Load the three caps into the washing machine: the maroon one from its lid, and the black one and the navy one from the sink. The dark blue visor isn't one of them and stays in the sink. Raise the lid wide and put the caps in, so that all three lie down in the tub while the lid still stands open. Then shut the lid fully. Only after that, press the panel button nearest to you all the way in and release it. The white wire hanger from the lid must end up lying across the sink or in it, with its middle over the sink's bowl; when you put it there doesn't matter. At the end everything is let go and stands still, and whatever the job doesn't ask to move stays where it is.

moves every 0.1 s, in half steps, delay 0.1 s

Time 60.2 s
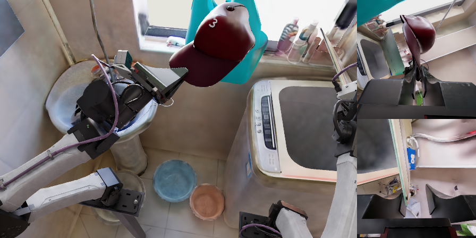C553 R628619325574552543564426479042 L504591357570467564488407465012

R549378577564466498500
R544380580563468495500
R554374578563470490500
R542384581556468486500
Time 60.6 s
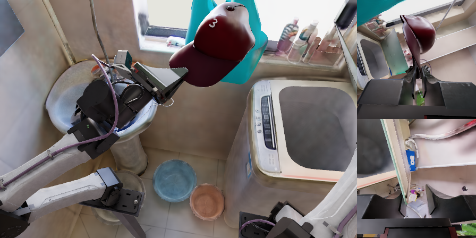C553 R633616324568557546572436473042 L504591357570467564488407465012

R535384583556468480500
R551376578557472479500
R544384580555470475500
R538382580554472470500
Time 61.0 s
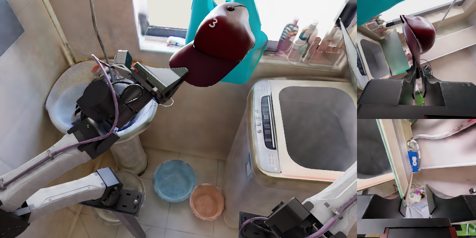C553 R638614324564560549577444468042 L504591357570467564488407465012

R554378578555474475500
R551378578555474472500
R545376578554474468500
R538384580552472466500
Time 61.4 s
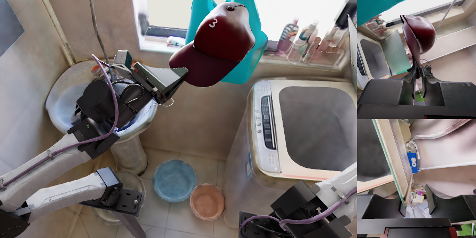C553 R641613323562561550578449465042 L504591357570467564488407465012

R559374575555474472500
R559374575554476470500
R552376577552476466500
R553380575554474468500
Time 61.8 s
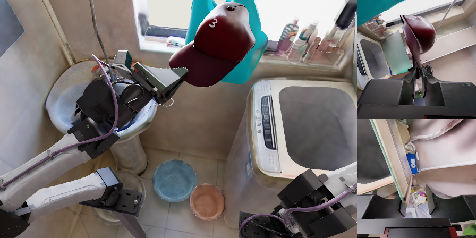C553 R645612322561561551580453462042 L504591357570467564488407465012

R551382575552474466500
R549382577551474465500
R545384576548474462500
R558382574549476466500
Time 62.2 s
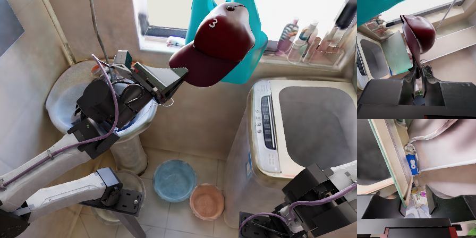C553 R647611322559561553581457459042 L504591357570467564488407465012

R558382574548476465500
R551384575546476461500
R552386574548474462500
R559384572548474465500
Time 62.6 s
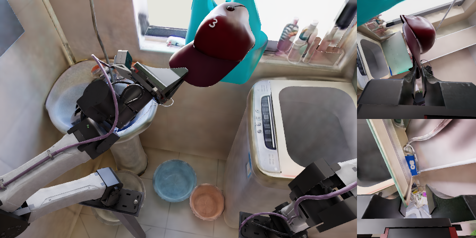C553 R650610322559561553581460456042 L504591357570467564488407465012

R558384574546474464500
R555386574546474461500
R552388574546474461500
R556388572545474462500
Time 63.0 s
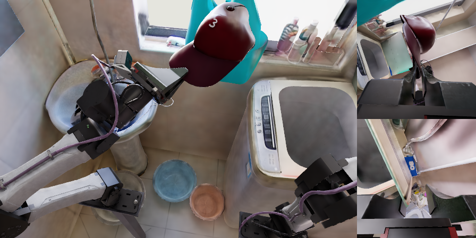C553 R653609321558561554581464454042 L504591357570467564488407465012

R560386573545476462500
R559388572545474462500
R556390572546474461500
R558390574545474460500
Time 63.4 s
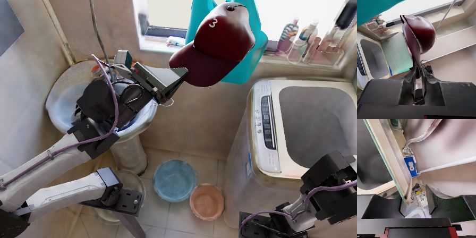C553 R656608321558561554581467451042 L504591357570467564488407465012

R552390574543474458500
R551392575540472458500
R546392574540472458500
R545394576539472457500
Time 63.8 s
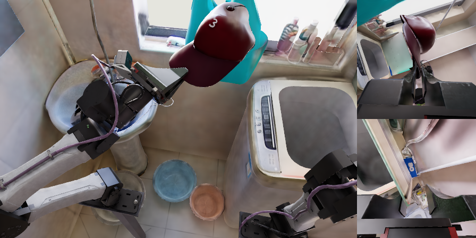C553 R657608321558561554581468450042 L504591357570467564488407465012

R543394574540472455500
R543394574540472455500
R543394574540472455500
R542396570537472456500
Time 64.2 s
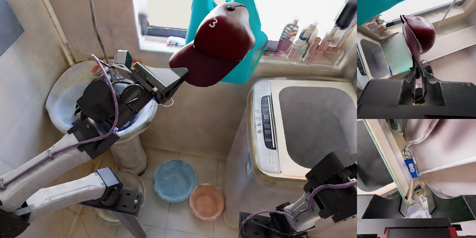C553 R657607322557560557581471449042 L504591357570467564488407465012

R540400563532474456500
R538404556527476455500
R538408548523480456500
R536414541521482459500
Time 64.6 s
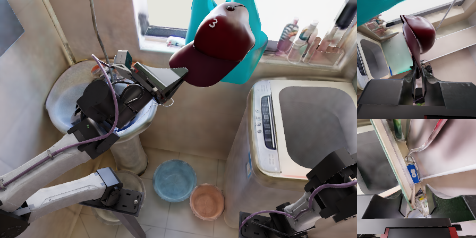C553 R658605326556554563583472451041 L504591357570467564488407465012

R533422532518486462500
R531432525514490464500
R531444517510496468500
R529452510507498474500
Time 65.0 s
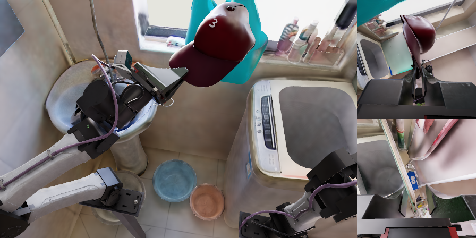C553 R660599329555546570583469454041 L504591357570467564488407465012

R524460506505500477500
R520468502503502481500
R517474502502502483500
R513482498501502487500
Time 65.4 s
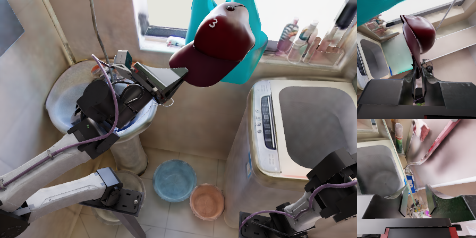C553 R662596330557541571582465454041 L504591357570467564488407465012

R508490497498502493500
R503500494
R498504496
R497506494
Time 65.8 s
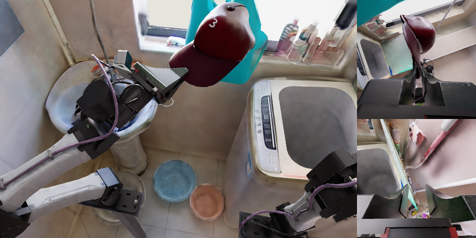C553 R663594331559538572580462454041 L504591357570467564488407465012

R497506494
R497506494
R497506497
R497506497
R497506497
R497506494
R497506494
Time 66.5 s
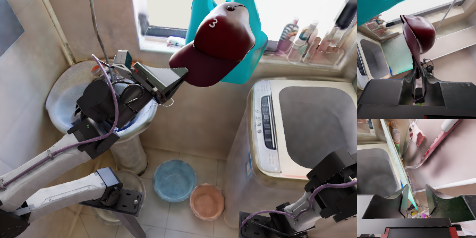C553 R663594331559538572580461454041 L504591357570467564488407465012

R479492476500502503505
R461478457500502503505
R458478457
R441476452500498508506
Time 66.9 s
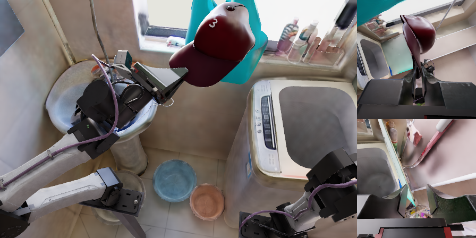C553 R662588324564535568576457451047 L504591357570467564488407465012

R431480454501494511506
R436500466502492518500
R416518489503488524500
R397530507504486525500
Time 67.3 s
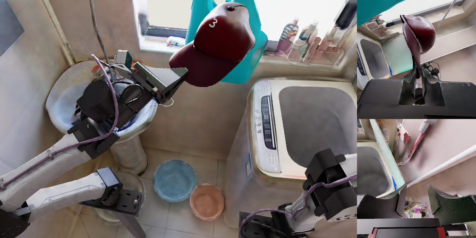C553 R657582317568533566572453450051 L504591357570467564488407465012

R401530511504486525500
R395528518505488524500
R394540528506488527500
R394550531506490529500
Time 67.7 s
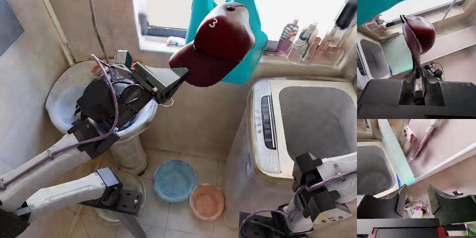C553 R644579317566532568573451452051 L504591357570467564488407465012

R394562534506494538505 L511528499505498510490
R400568531506498544505 L524556497511494521490
R418572528505500548500 L528570499513492525490
R425584526503504556500 L533580500517490529490
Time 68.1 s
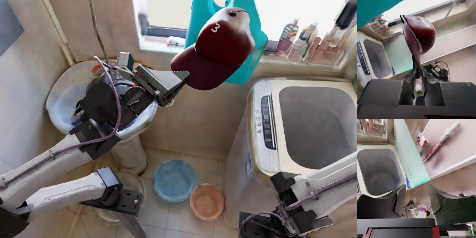C553 R628579323561532573577455455056 L506598356572471563494407463012

R429592528502508564500 L529574504521488527490
R433594526502508564500 L523562505523486526490
R432594522500510565508 L524564506523486526490
R426592519499512564508 L527570506524486527490
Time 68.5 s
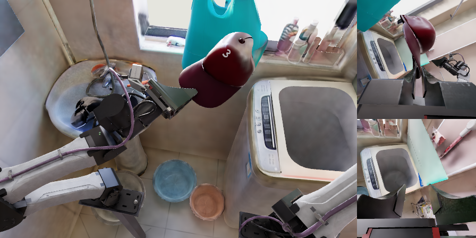C553 R618586329554540574584470455059 L511609355574476562508411456012

R429586519497510560505 L526566507523486526490
R427586518496512561500 L526570507524486527490
R427588518496514561500 L526566507525486526490
R430584518493512558500 L522560506522486523490
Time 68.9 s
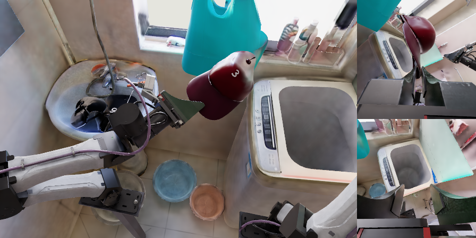C553 R607592334544547576589488456063 L516622356576483563524418449012

R429584516493512558508 L526560504522486523490
R427582518493514558508 L529556504524486521490
R430582515491512554505 L527550506524488519490
R429580516491512554500 L536548508521488516490
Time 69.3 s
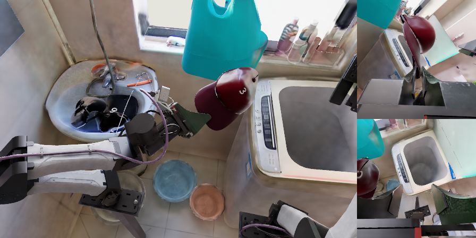C553 R597599339533554577590507457071 L522635355576490564538427443012

R429576516491514554500 L546540509518488510490
R431570516493512550500 L546528506516490506490
R434566519492512547508 L554518506513492501490
R435562522495512547508 L563498508512494492490
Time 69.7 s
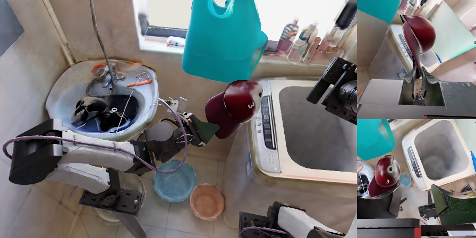C553 R587606343523560576586523455074 L530646355576495565547435441012

R433560526495510547505 L576490509508494488490
R426560531497510548500 L554474506508496485490
R428556532497510548500 L527460503506496484490
R431554529497510545500 L506458503508496485490
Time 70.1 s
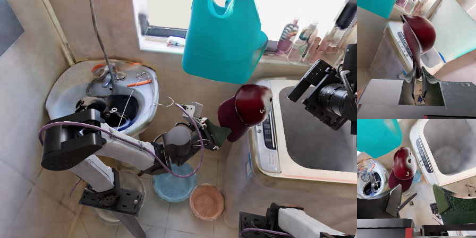C553 R577613347512563576581538455078 L539649356575494565547436440012

R453540519498510536500 L503466503505496488490
R457536515499508531508 L504472501505496491490
R460534512497506530508 L504476501504496493490
R458536511494504527505 L504482501504498496490
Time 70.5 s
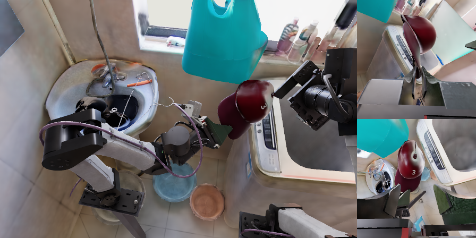C553 R571615351507562578574549454085 L539646356574490566546435439012

R462536509493504526500 L503490500
R465536506493502523500
R468538503491502522500 L500506500
R468536503490500520500 L501506499
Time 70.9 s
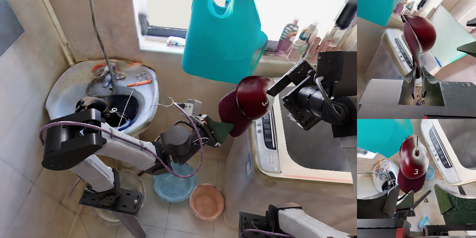C553 R568617353504562578570554454086 L539644356574488567545435439012

R467534500491500519500 L503504500
R467536500491500519500 L501504499
R472538499490500518500
R478532494489500515500
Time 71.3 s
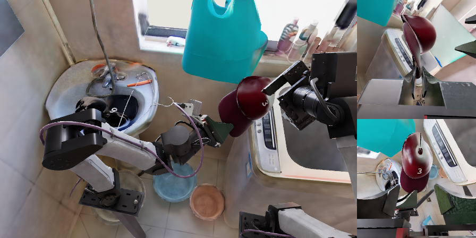C553 R565618354502561579568557454086 L539644356574488567545435439012

R483528492491500513500
R484530491489498512500
R482530490488498511500
R482532490488498511500
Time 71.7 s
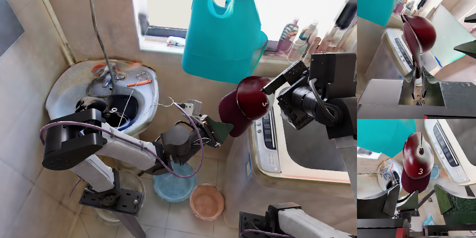C553 R565618355502561579567558454086 L539644356574488567545435439012

R484528491489498509500
R488520492490498508500
R491510492493498505500
R495506493
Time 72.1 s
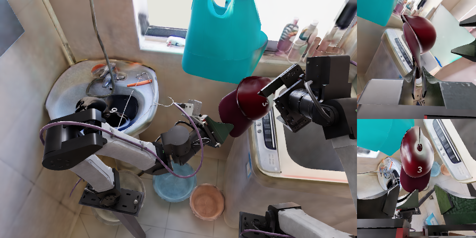C553 R563621354499563577564560452086 L539644356574488567545435439012

R498506493
R501506493
R503506494
R503504497
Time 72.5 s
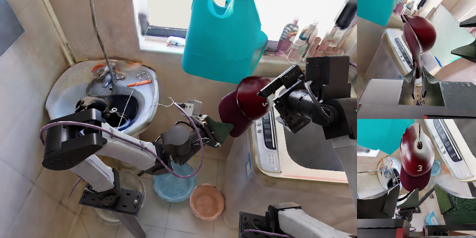C553 R563622354498565576564559451086 L539644356574488567545435439012

hold
hold
hold
hold
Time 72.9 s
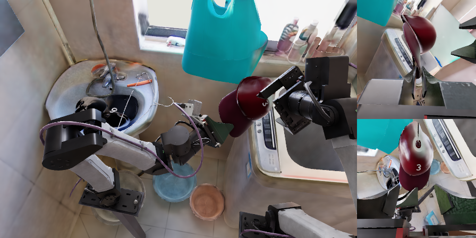C553 R563622353498565576564559451086 L539644356574488567545435439012

R505518524503500503500
R508534542506498505500
R506534544506498505500
R504526552510496504500
R500514557514494502500
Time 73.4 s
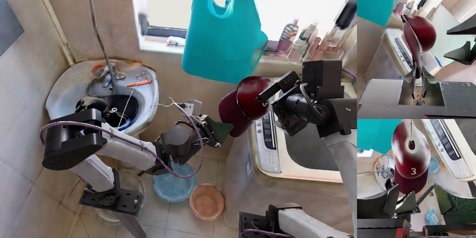C553 R564629356497568573562559449086 L539644356574488567545435439012

R503516556514496502500
R502512548513498501500
R502506542514498499500
R502502540514498499500
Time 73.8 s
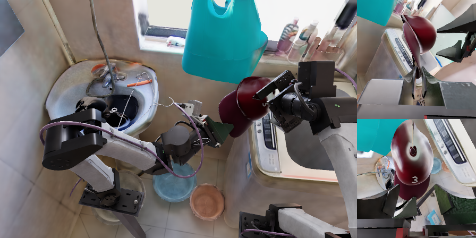C553 R564632361495567574562560450086 L539645356574489567546435439012

R502504537511498499500
R502506537510498498500
R505506534510498498500
R503506532510500498500
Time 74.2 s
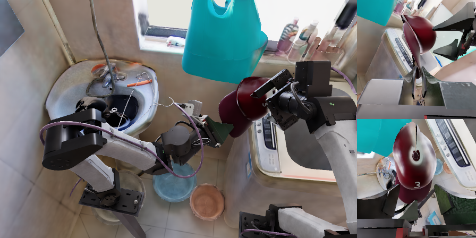C553 R563634364494566575562561451086 L539645356574489567546435439012

R504506531510500498500
R504504528507500498500
R504502522507500498460
R504498520507500498460
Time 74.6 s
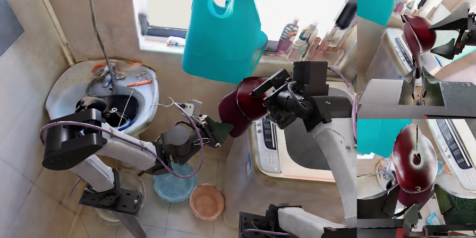C553 R563635366494566575562561451071 L539645356574489567546435439012

R505496515508500497460
R505496515508500497460
R505496515508500497460
R505496515507500498460
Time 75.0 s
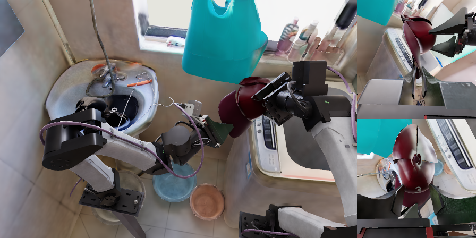C553 R563636367494566575562562451061 L539645357573490567547436439012

R505494512507500498490
R505492512507500498490 L501496499
R506492511507500498490 L501496499
R505492510506500497490 L503496497
